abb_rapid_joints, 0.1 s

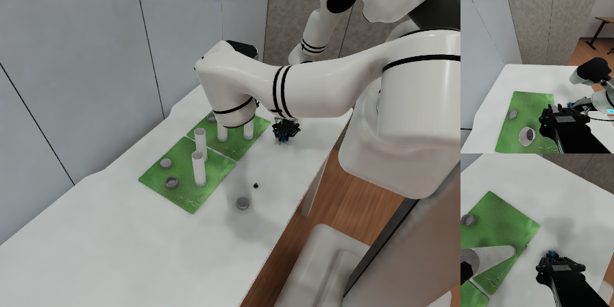R joints 116 121 -55 82 -3 4 99, 280 -166 16, 14 -20 -97, -82 -58 0, 20. L joints -71 -105 137 47 71 44 -123, 389 -115 147, 6 -64 -77, -99 -10 0, 22. Camera 22 571 747, 37 -57 -73, -84 -54 0
T_ROB_R: MoveAbsJ [115.9,121.3,-55.0,81.6,-3.2,4.3,98.5], vmax, fine, tool0;
T_ROB_R: g_MoveTo 20.0;
T_ROB_L: MoveAbsJ [-71.0,-104.8,137.4,46.6,71.3,44.4,-123.0], vmax, fine, tool0;
T_ROB_L: g_MoveTo 22.4;

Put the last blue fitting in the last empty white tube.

T_ROB_R: MoveAbsJ [116.1,121.4,-55.0,81.7,-3.0,3.9,98.7], vmax, fine, tool0;
T_ROB_R: g_MoveTo 6.9;
T_ROB_L: g_MoveTo 22.2;
